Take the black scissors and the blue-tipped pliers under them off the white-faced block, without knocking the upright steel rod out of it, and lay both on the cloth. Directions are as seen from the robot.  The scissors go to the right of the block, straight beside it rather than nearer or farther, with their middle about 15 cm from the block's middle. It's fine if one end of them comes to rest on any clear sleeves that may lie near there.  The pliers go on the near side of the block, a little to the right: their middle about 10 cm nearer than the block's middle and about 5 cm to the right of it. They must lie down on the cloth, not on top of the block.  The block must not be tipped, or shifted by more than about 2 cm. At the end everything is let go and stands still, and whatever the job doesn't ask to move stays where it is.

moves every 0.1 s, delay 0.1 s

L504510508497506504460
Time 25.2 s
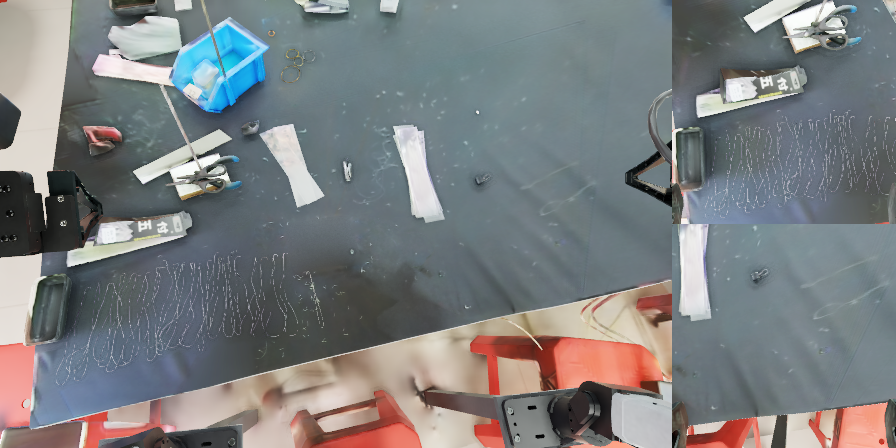C567 R603588307493588546600503510098 L431587289496589545600501508098

L508520515494512508460
L512529522491517511473
L510532525490519513494
L508531525491519515500
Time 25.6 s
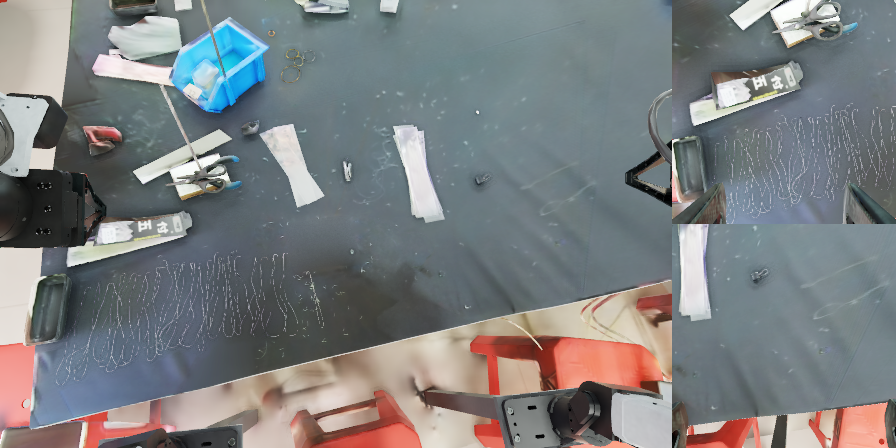C567 R603588307493588546600503510098 L435593293496592539600506496055

L507529524491519516500
L508529524491520516500
L508529524491520516500
L508530524491520516500
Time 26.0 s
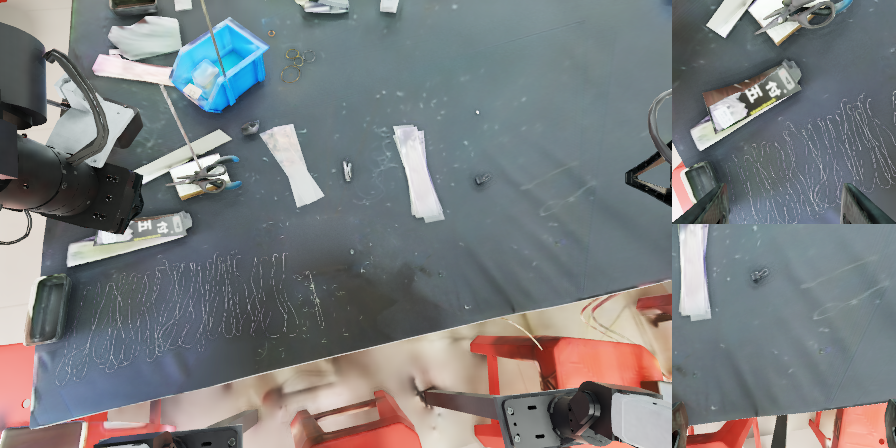C567 R603588307493588546600503510098 L439603301491594532595518475054

L507530523491520516500
L507530523491520516500
L508531523490520516500
L508531523489520515500
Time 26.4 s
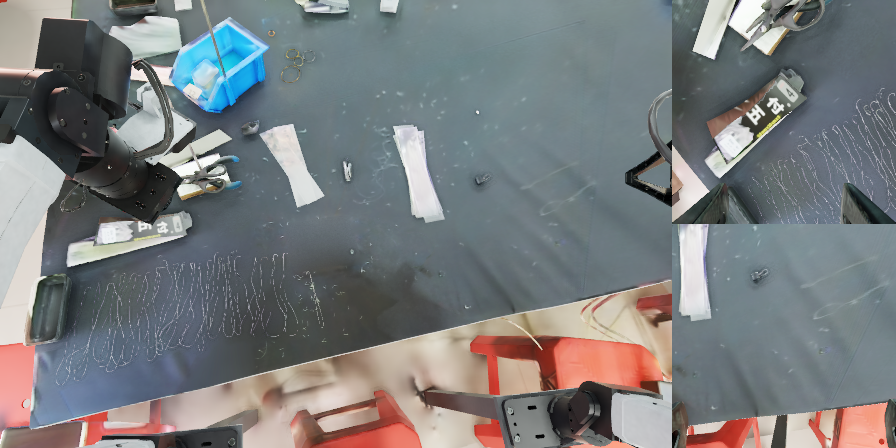C567 R603588307493588546600503510098 L443613309483595526585527454054

L508530523489521515500
L508527524491521515500
L508523526492521515500
L509523526492521515500
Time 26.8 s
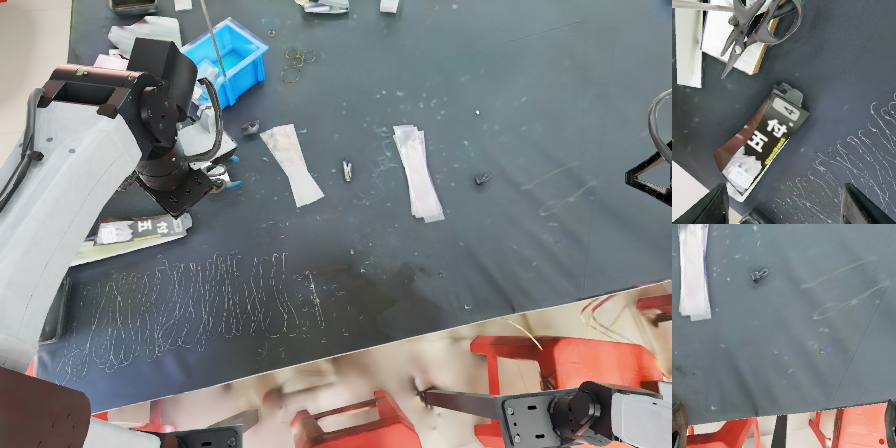C567 R603588307493588546600503510098 L447624315475595518569531435054

L509524526491521516500
L509525525490521516500
L509525524490521516500
L504515516493515512500
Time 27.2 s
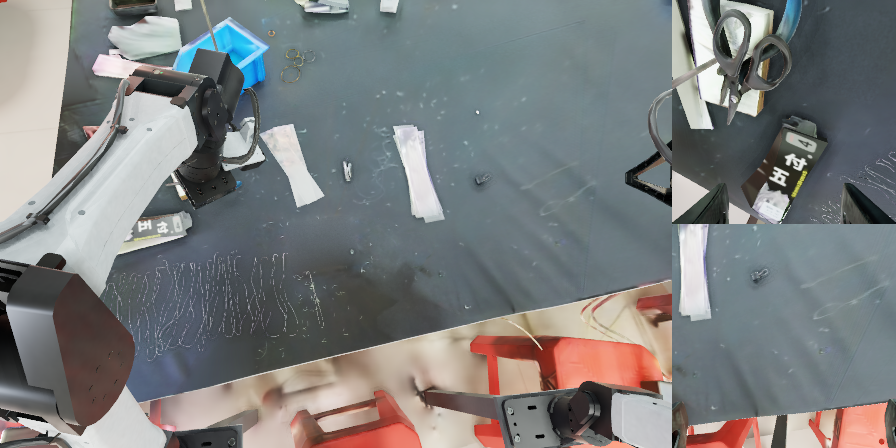C567 R603588307493588546600503510098 L451634324466593516549532419054

L503513514493514511500
L502511512493513510500
L504513514493513510500
L503513508493511508500
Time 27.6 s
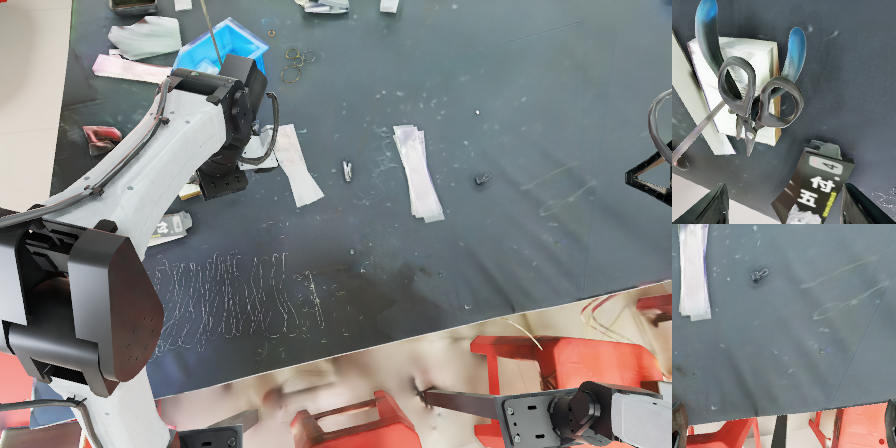C567 R603588307493588546600503510098 L453639330460590517535532412054

L502511506494509508500
L501507505495508507500
L502506507495507507500
L503507505495507506500
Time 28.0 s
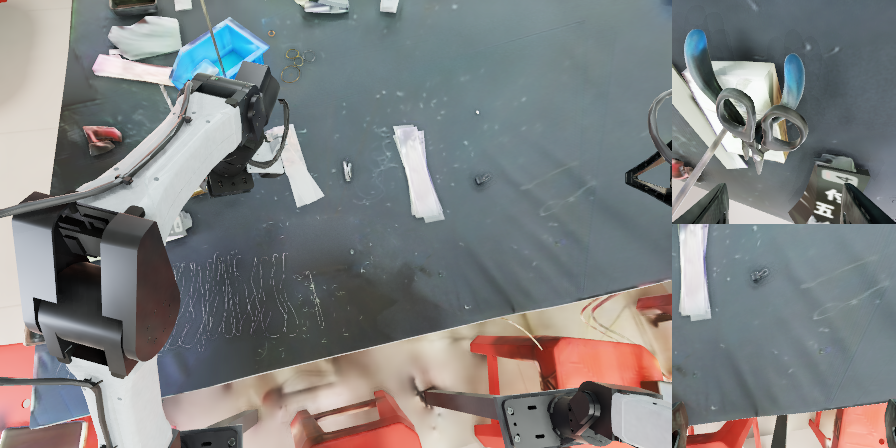C567 R603588307493588546600503510098 L454642332456588517526530408054

L502508504495506506500
L501508501494506506500
L501508503495506506500
L501506502495505505500
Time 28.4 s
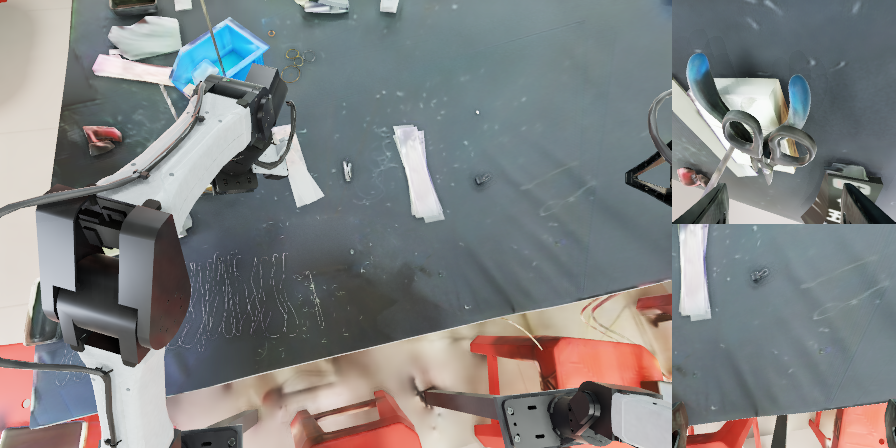C567 R603588307493588546600503510098 L455645334454587518520529406054

L500504500496504504500
L500502499497503503500
L499501498497502503500
L499501497497501503500
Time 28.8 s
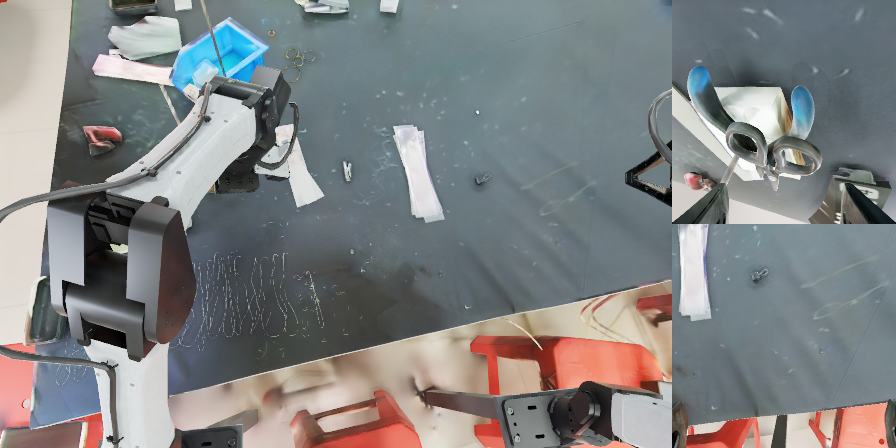C567 R603588307493588546600503510098 L455646335453587518516528406054

L499501497497501502500
L499501496497501502500
L499502496497501502500
L499501496497500501500
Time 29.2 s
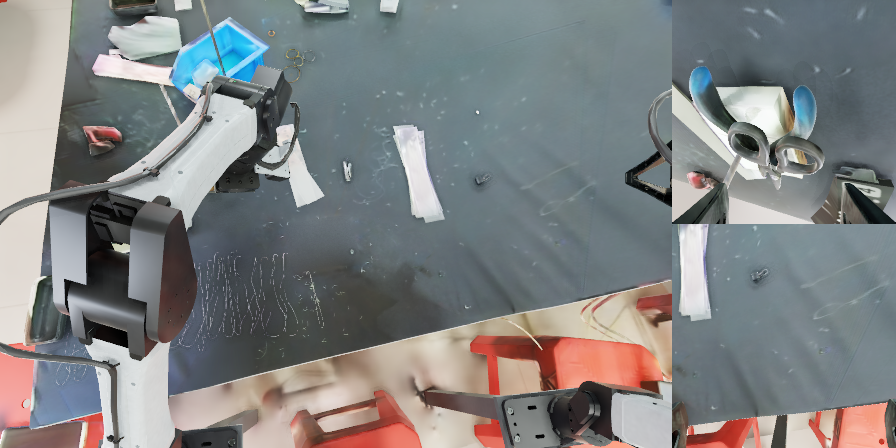C567 R603588307493588546600503510098 L455646335452586518515528405054

L500501498
hold
hold
hold
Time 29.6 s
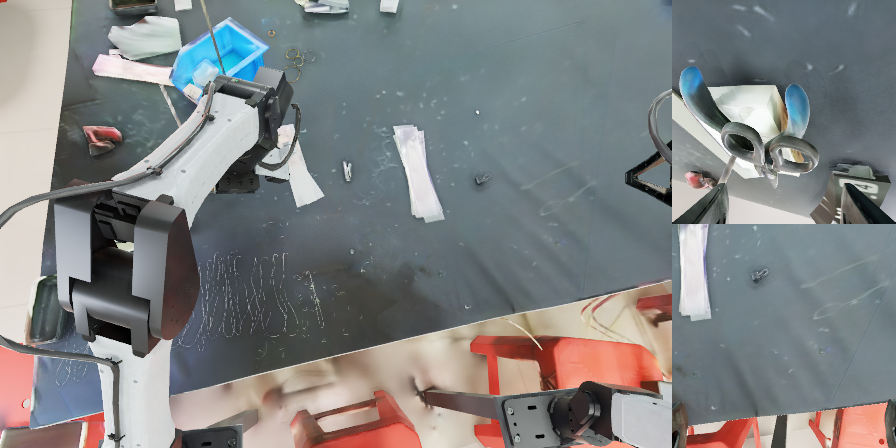C567 R603588307493588546600503510098 L455646335451586516515526405054

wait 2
L494507502
L489512503500500498500
L488513503
L488517502
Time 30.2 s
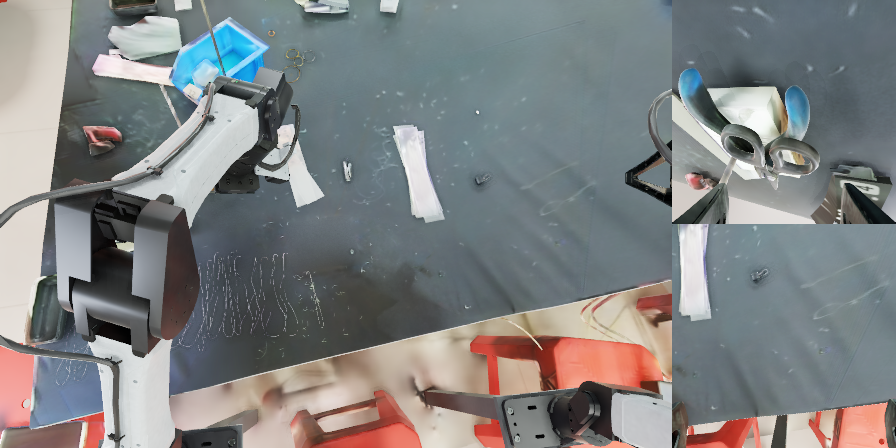C567 R603588307493588546600503510098 L454647335451586516514526404054

L489516503
L492516504
L494515504
L494515503
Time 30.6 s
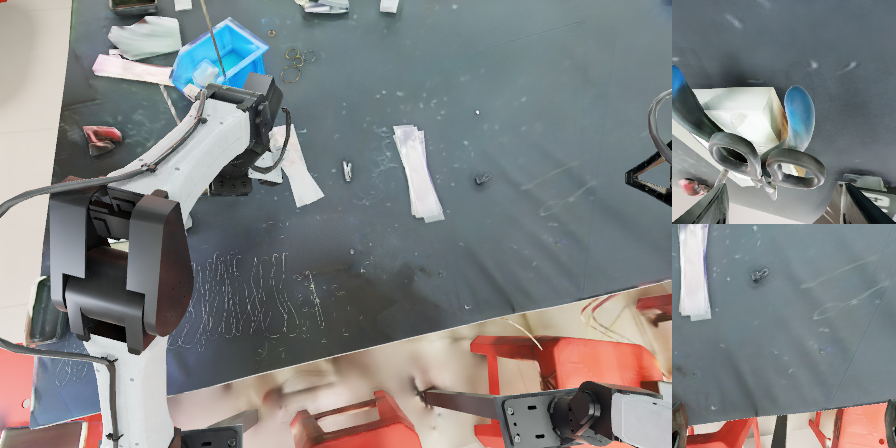C567 R603588307493588546600503510098 L451650335451586516514526404054

L494516502
L494515501
L494515502
L495512501
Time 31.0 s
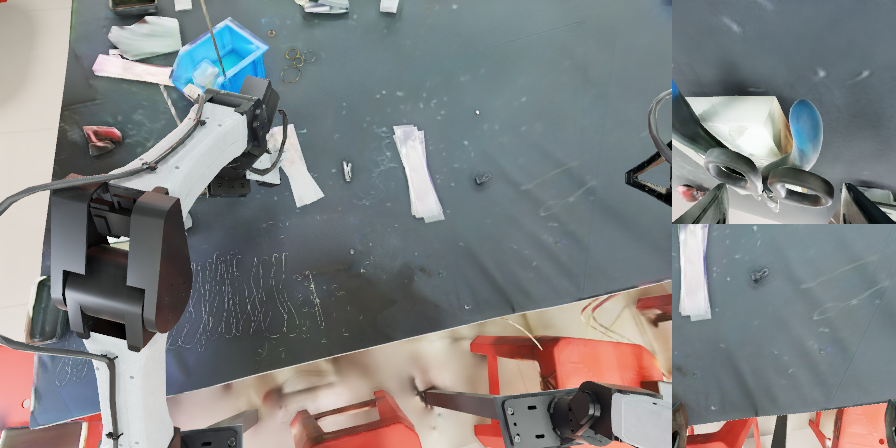C567 R603588307493588546600503510098 L450652336452586516514526404054

L496510500
L498509499
L498508499
L498507499
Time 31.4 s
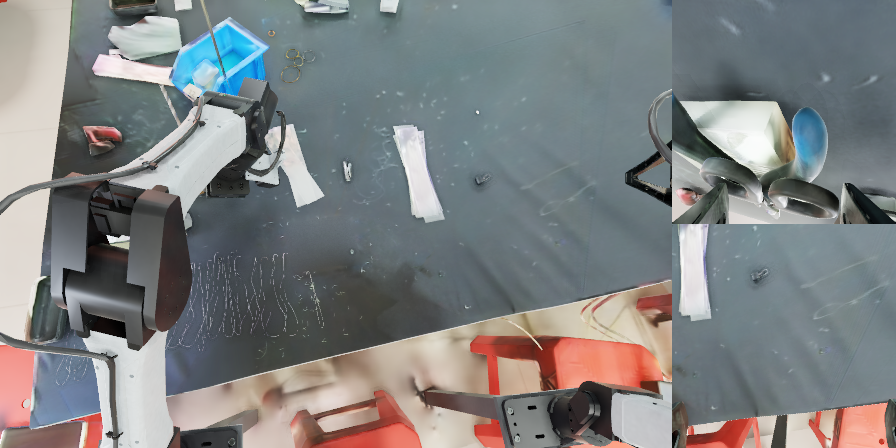C567 R603588307493588546600503510098 L450653337452586517514526405054

L498507499
L498506499
L499504500
L500502500
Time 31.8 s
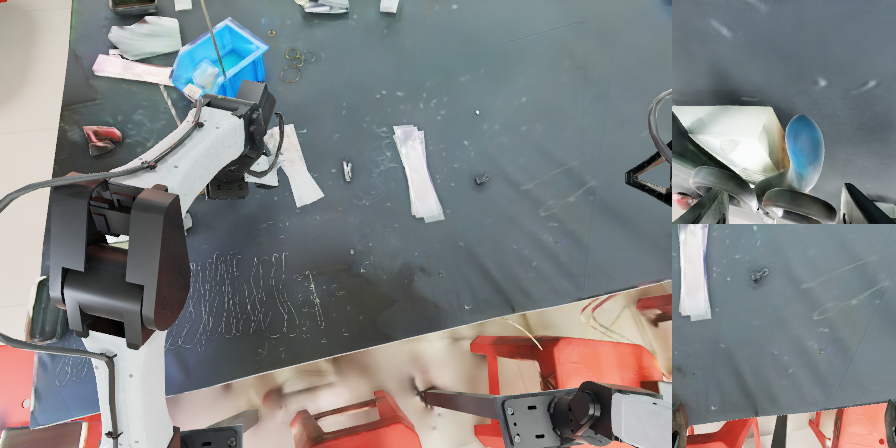C567 R603588307493588546600503510098 L449655336453587516515526404054

hold
hold
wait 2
L500500500500500499495
L500500500500500499495
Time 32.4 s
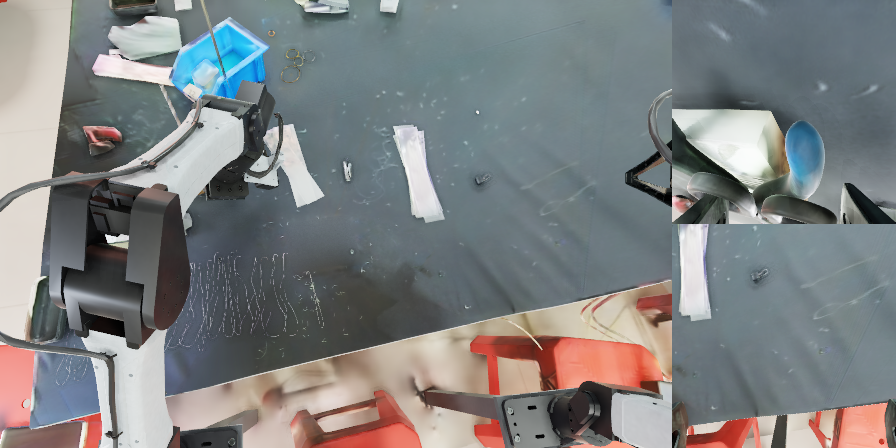C567 R603588307493588546600503510098 L449655336453587516515526404053

L500500500500500500490
L499499500500500500490
L499499500500500500490
L499499500500500500490
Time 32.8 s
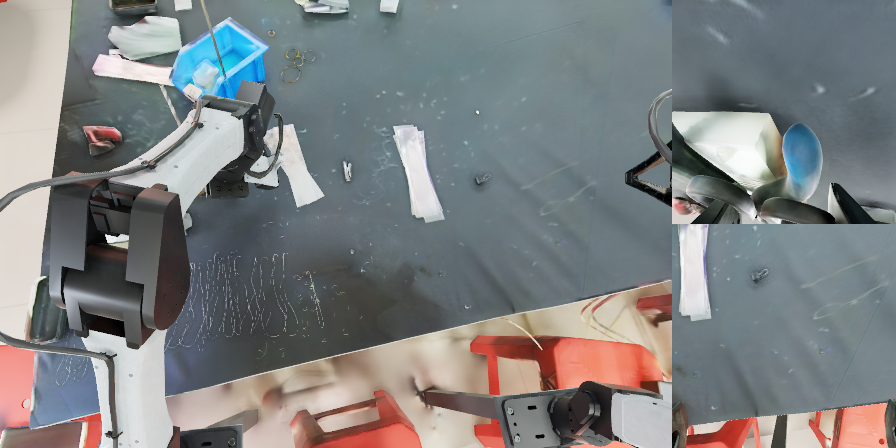C567 R603588307493588546600503510098 L449655336453587516515525404042

L499499500500500500490
L499499500500500500495
L499499500500500500495
L500499500500500500495
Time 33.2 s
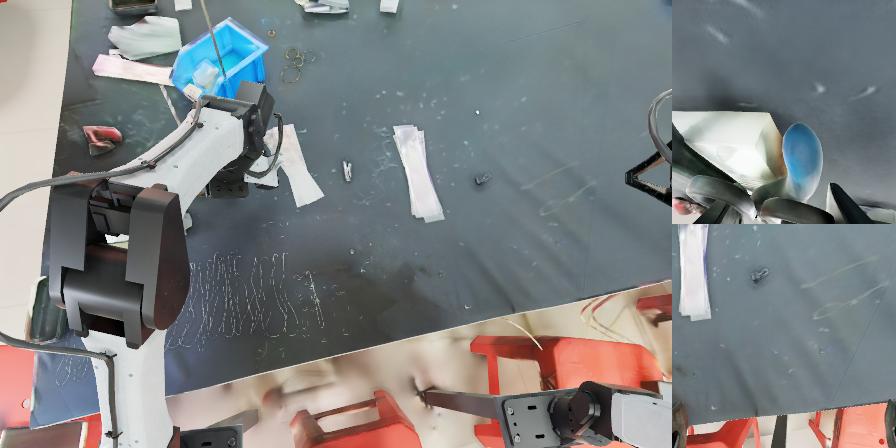C567 R603588307493588546600503510098 L449655336454587516515525404041

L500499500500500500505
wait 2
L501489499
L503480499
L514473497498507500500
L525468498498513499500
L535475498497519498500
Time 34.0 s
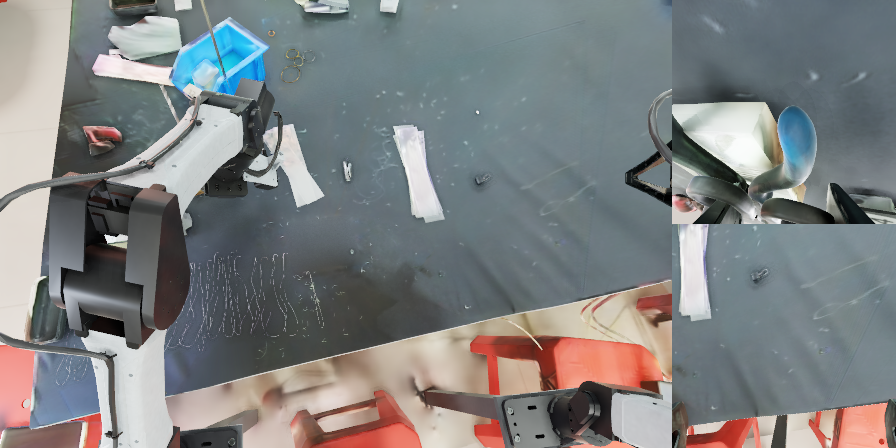C567 R603588307493588546600503510098 L449654335453587514513523403041

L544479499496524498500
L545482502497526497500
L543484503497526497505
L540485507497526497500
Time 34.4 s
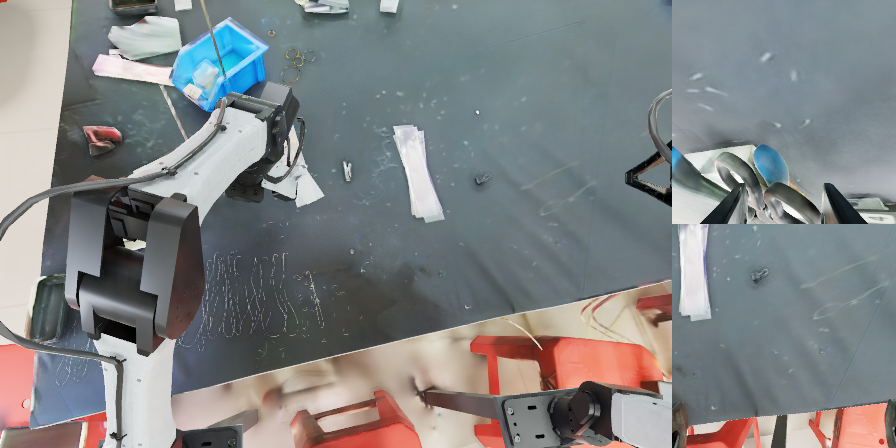C567 R603588307493588546600503510098 L460653334458589517492515401035

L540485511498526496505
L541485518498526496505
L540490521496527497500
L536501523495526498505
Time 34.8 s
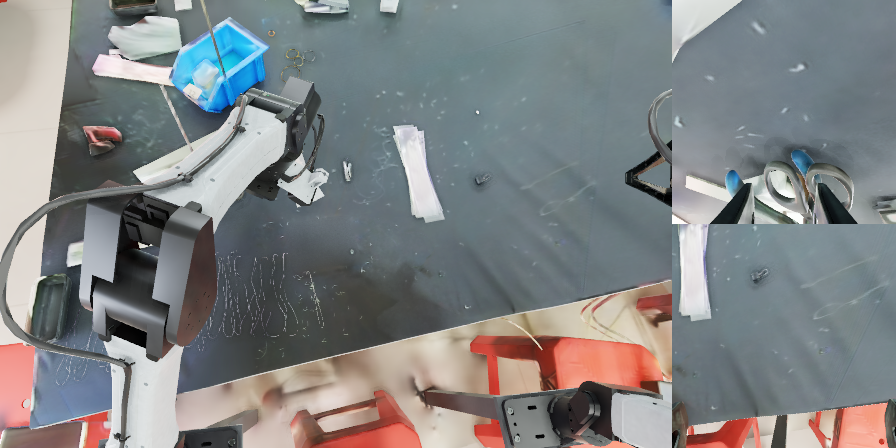C567 R603588307493588546600503510098 L470650337465591524468513406029

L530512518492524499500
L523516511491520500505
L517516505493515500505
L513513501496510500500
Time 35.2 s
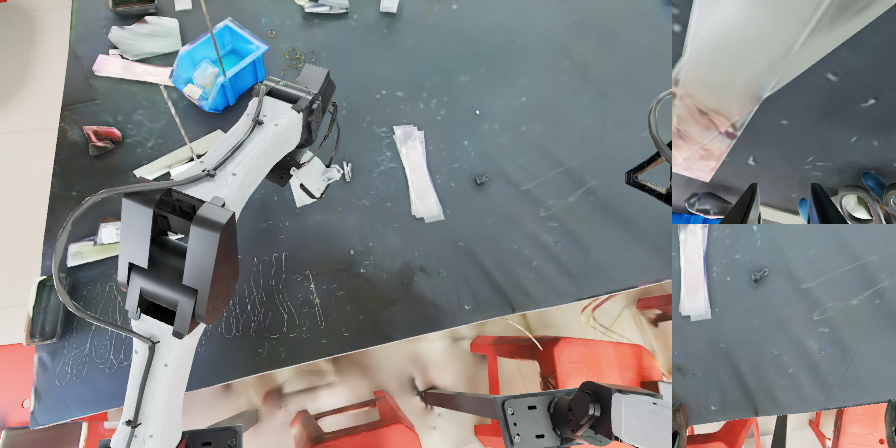C567 R603588307493588546600503510098 L477653345472592526450509414023

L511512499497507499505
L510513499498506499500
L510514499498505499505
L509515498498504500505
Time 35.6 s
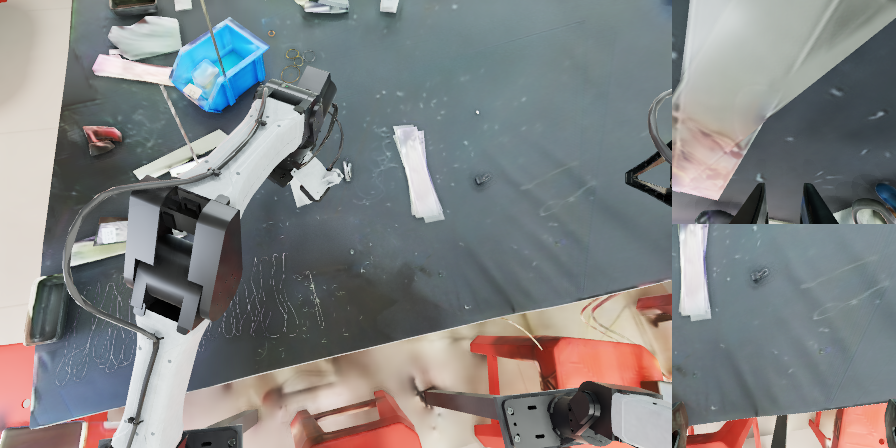C567 R603588307493588546600503510098 L478655345473593526445507417017

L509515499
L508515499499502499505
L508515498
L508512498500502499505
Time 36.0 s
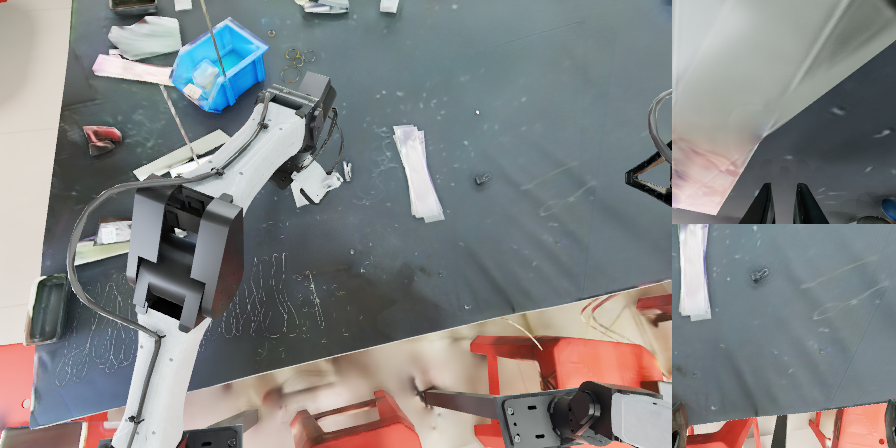C567 R603588307493588546600503510098 L478658345473593525444506417011

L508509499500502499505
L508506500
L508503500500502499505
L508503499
